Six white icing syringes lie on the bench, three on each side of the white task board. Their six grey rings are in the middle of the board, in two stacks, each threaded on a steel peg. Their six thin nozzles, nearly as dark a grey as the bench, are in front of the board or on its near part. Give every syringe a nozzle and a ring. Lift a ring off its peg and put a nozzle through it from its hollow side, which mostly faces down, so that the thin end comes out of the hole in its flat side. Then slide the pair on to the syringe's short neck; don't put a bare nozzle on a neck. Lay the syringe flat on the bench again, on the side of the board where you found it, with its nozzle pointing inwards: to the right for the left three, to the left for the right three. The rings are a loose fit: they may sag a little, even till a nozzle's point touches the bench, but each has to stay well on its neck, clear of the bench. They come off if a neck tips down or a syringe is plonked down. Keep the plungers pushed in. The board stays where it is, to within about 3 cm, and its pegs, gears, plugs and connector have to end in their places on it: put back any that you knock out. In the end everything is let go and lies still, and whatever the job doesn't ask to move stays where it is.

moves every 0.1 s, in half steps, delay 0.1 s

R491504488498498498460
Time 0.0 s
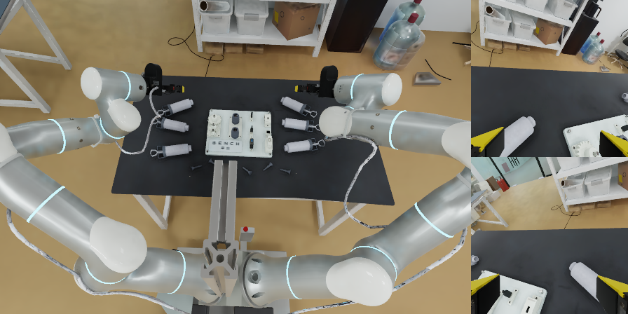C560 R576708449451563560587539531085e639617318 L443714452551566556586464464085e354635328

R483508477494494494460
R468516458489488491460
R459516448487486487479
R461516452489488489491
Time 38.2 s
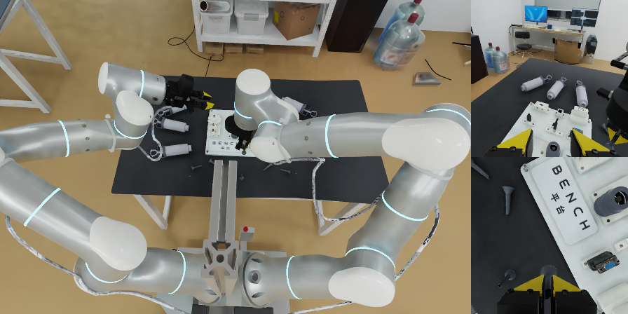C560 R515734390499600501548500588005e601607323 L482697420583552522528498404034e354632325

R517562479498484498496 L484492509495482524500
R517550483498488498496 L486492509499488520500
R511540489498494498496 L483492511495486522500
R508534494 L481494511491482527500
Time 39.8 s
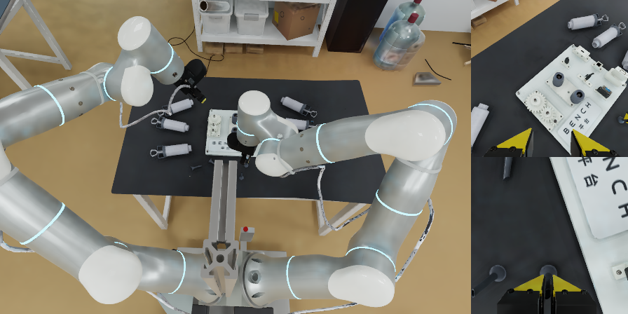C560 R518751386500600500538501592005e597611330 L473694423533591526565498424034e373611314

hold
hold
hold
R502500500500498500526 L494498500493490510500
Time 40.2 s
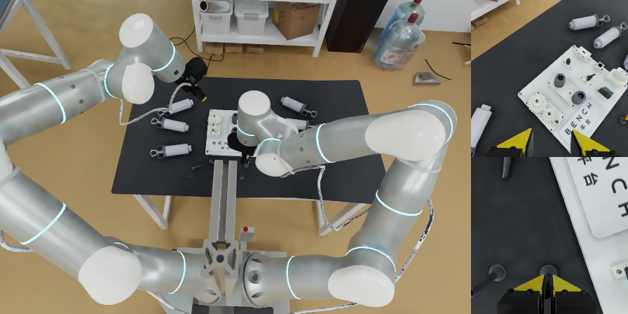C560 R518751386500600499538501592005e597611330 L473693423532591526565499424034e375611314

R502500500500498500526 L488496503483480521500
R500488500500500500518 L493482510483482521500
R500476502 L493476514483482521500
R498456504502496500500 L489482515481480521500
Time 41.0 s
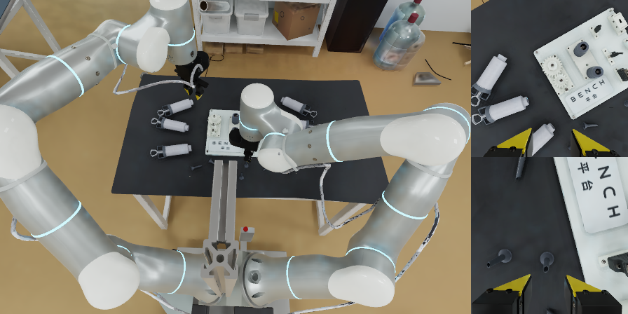C560 R521742386500600500528500596029e604609326 L466692423502600502583500444034e389608321

R530490498500466500500 L491488513
R534494496498464500500 L486490509
R534494498500464502500 L484492505
R532492500500464502500 L482490507
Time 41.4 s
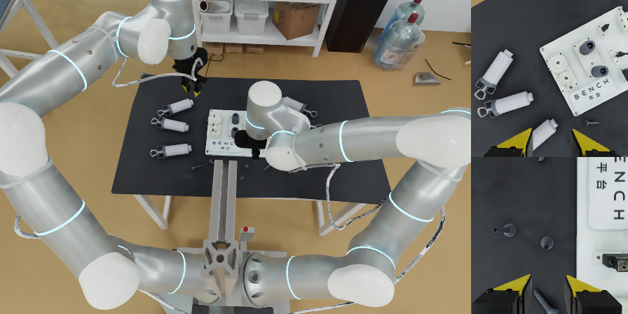C560 R527740386500600500502500600029e611609324 L465690425500600500584500446034e391608323

R532492498500466500500 L480490507
R532492498500466500500 L480490507
R532492498500464502500 L480492507
R534494498500464502500 L480492507
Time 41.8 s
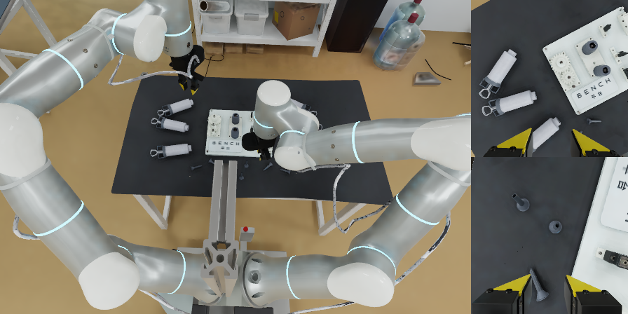C560 R533739386500600500475500597029e619611323 L462688425500600500584500446034e390608322

R534494498500464500500 L480492507
R532494498498468500500 L480492507
R526492499500474500500 L482494507
R520494499500480502500 L486496505
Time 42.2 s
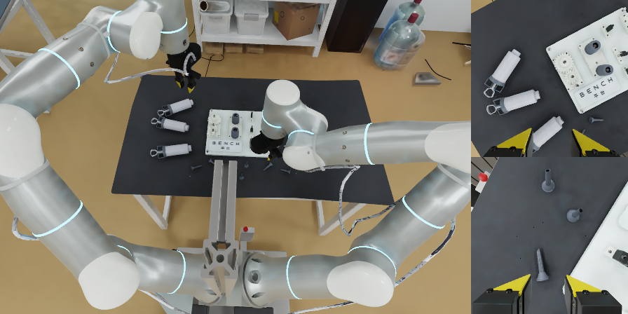C560 R540739386500600500452500587029e625612321 L459686426500600500584500446034e389608321

R514500497500482502500 L490498503
R512504499500488500500 L492498502
R510504499500490500500 L492498502
R508502500500490500500 L492498502
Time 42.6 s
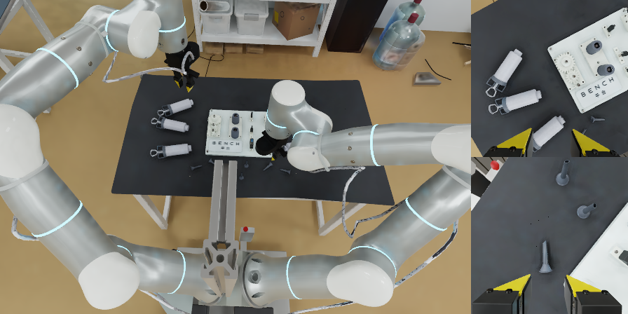C560 R543739386500600500442500581029e629613320 L458686427500600500584500446034e389608321

R504504500500494500500 L492500502
R502508500500496500500 L494500502
R500508498 L496500500
R502506498
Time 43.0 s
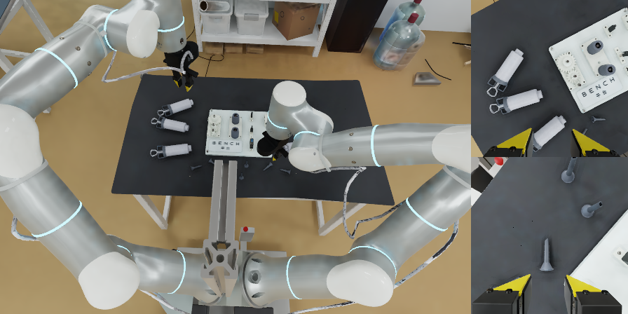C560 R543740386500600500439500579029e629613320 L458686427501600500585500447034e388608321

hold
hold
hold
R498508498500498500491
R494518494500498500491
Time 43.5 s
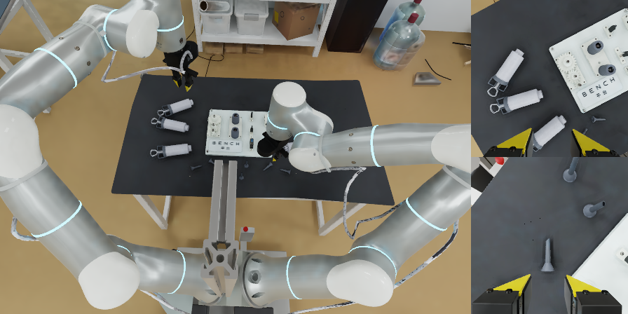C560 R543740386500600500439500579028e629614321 L457686427501600500585500447034e388608321

R493538486500498500494
R491554482
R497568482498498498500
R501572486
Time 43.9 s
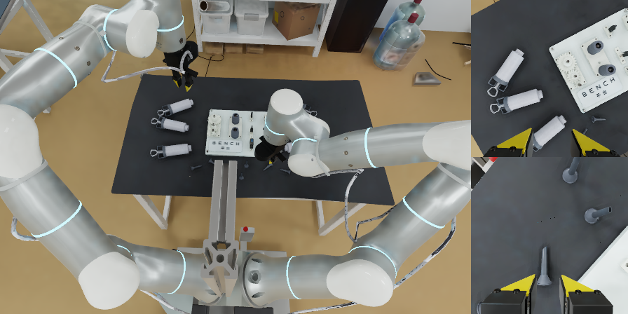C560 R541747385499600501437498578021e627615324 L457686427501600500585500447034e388608321

R505562490
R508550492
R504532498
R504520498
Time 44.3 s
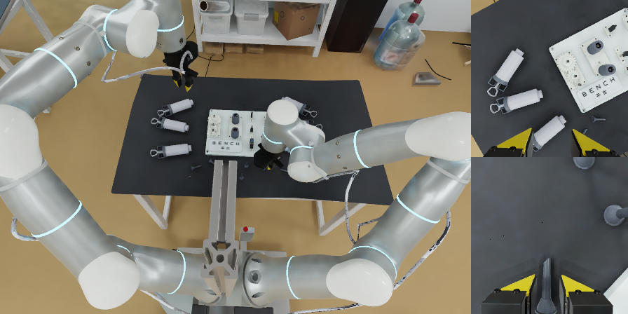C560 R541757384500600501437499578021e623617330 L457686427501600500585500447034e388608321

R502508500498500500480e506508506
R502502500500500500480e508506504
R498498502500500500492
R498498500500500500495
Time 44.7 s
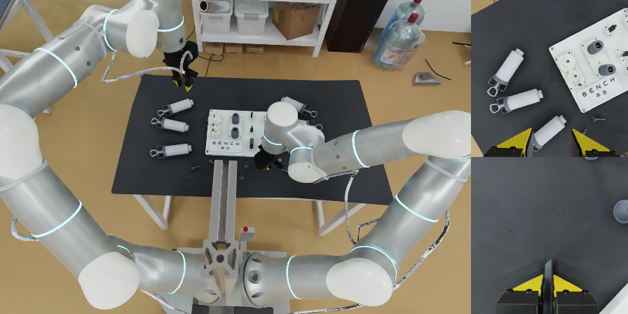C560 R542759383500600500437500578006e623619331 L457686427501600500585500447034e388608321

R498498500500500500495
R498498500500498500495
hold
hold
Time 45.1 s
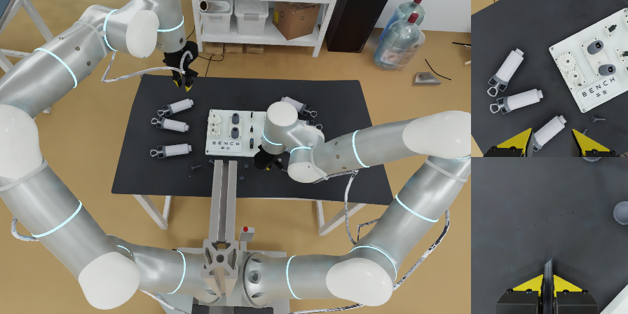C560 R541759383500600500437500577006e623618331 L457686427501600500585500447034e388608321

R500482500
R500466500
R494440504
R492422506
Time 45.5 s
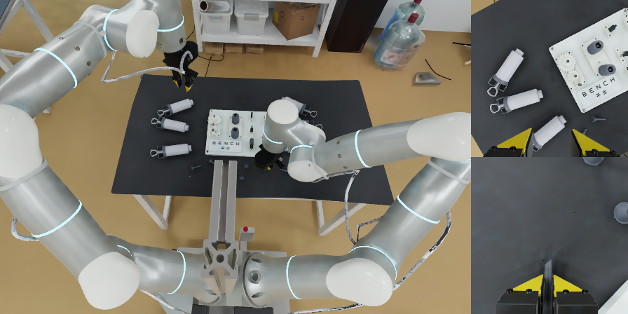C560 R542756382501600498437502578006e625617329 L457686427501600500585500447034e388608321

R490420509
R489418511500502508495
R491418511497504512495
R491434517499502510495
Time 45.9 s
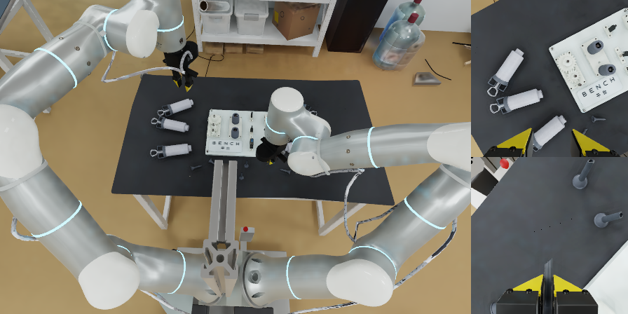C560 R542743382499600496438502578006e629614322 L457686427501600500585500447034e388608321

R491444521493506518495
R495450518483510525495
R500448530482514529495
R498446536482514533495
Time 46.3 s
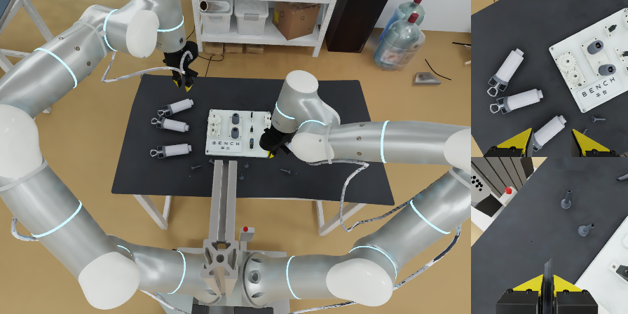C560 R541733384485598487441502581006e635615318 L457686427501600500585500447034e388608321

R498448534482514533495
R500450536484516533495
R500450534484514533495 L510498497
R504452532484514533495 L520498495
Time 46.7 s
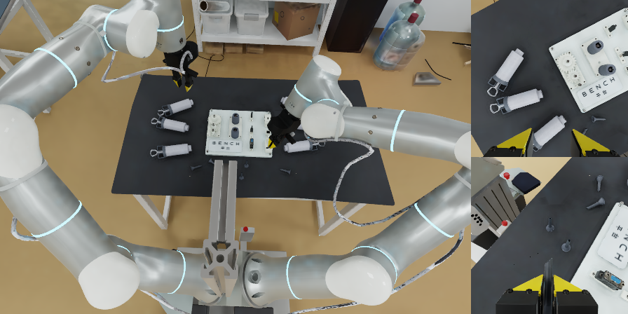C560 R540724388461589476448501585006e641619317 L457686427501600500585500447034e389608321

R504452536484514533495 L547494487
R504452534484514535495 L569490480
R504454534486514533495 L583486476500504502500
R506458532488514531495 L585486475
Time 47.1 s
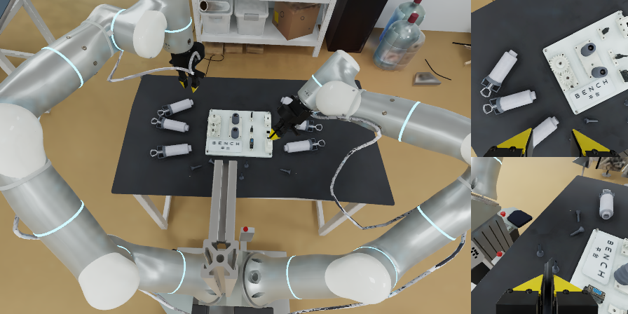C560 R539715393440573469455501589006e646622317 L465685424500600500585500448034e391607322

R505472524491510521495 L563488485
R501476524491510523495 L561488485
R491472523490510529495 L565488484
R495484520491508521495 L557488487
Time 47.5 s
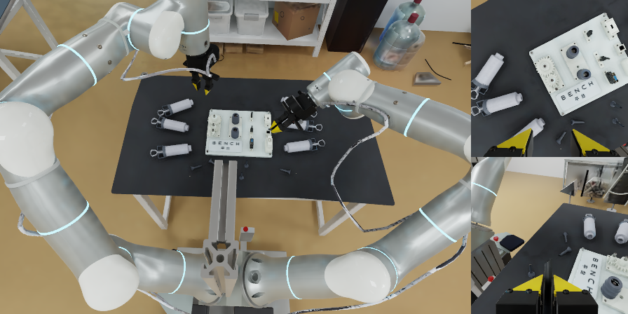C560 R539708397425558469462500592006e649626318 L477683421499600500585500447034e396607324

R489490523493508520495 L563488483
R475486523492510528495 L569486482
R483494521493508520495 L559488485
R483496523493508520495 L563488483
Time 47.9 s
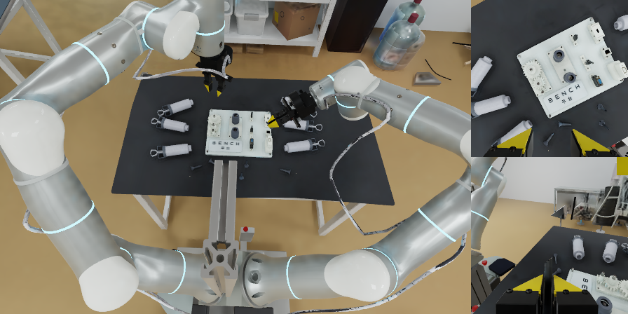C560 R535705400415543471468500595006e651629321 L488682418499600500585500447034e402607325

R473486525492510528495 L567486482
R481496521491508521495 L557488485
R483498523493508522495 L563488483
R473488525494510530495 L569488482
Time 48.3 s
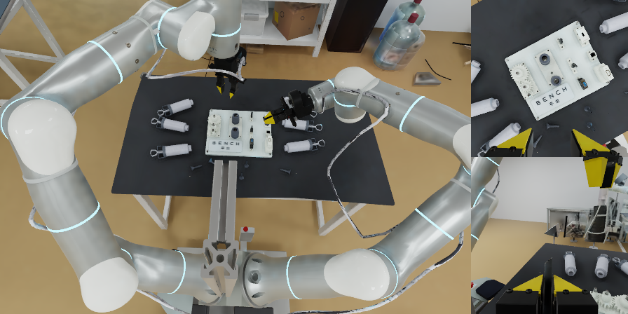C560 R531703404407527474473500596006e652634325 L498680415499600500585500447034e407606326

R481496521493508520495 L559488485
R485500519495506518495 L555490485
R481490519497506522495 L549490487
R483496517495506520495 L549492487
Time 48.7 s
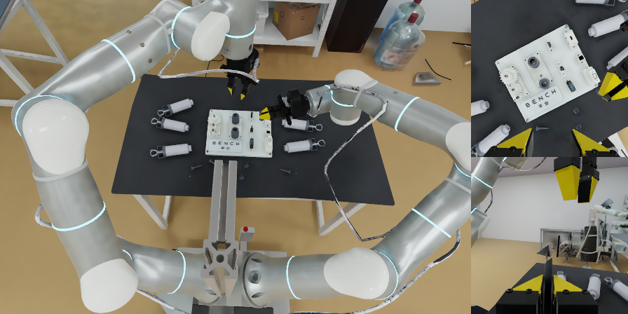C560 R527700408403510478478499598006e652639329 L508679412499600500585500447034e413607328

R487500513495506514495 L541492488
R487496513497506514495 L534496492
R485494513497504516495 L528498494
R487498513497504514495 L526500495
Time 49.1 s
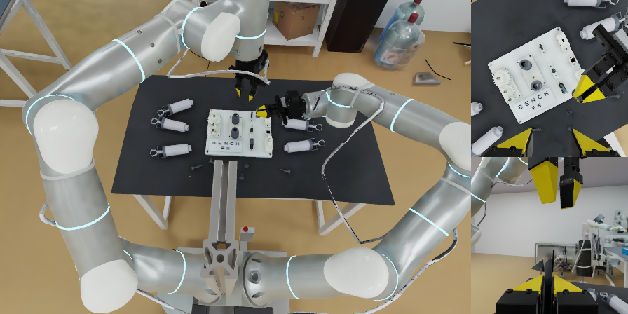C560 R524699411402498482482500598006e653644332 L514679410499600500585501447034e417607329

R491500511499504510495 L522500493
R490498509498504508495 L520498495
R492496508498502508495 L516498497
R492498506498502508495 L514500497
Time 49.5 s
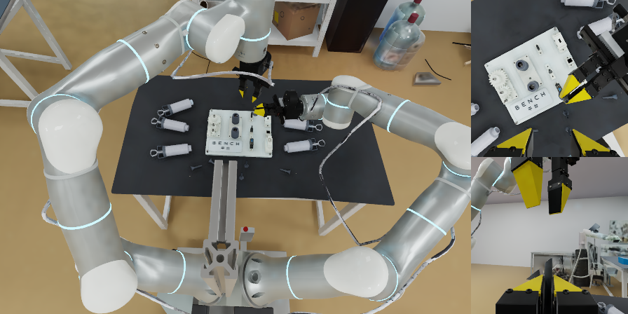C560 R522698413402490484484500599006e653648334 L517679409499600500585501447034e418607329

R492498508498504508495 L512504497
R492498506498502508495 L510504497
R496500504 L508504496
L508502496
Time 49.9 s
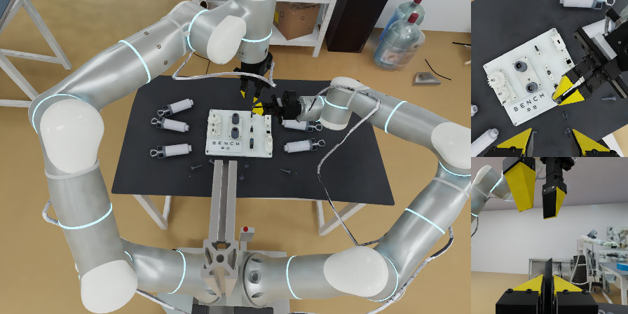C560 R521698414402485486486500599006e653650336 L518680409499600500585501447034e419607329

L506500498
L506500498
L506500498
L504500498
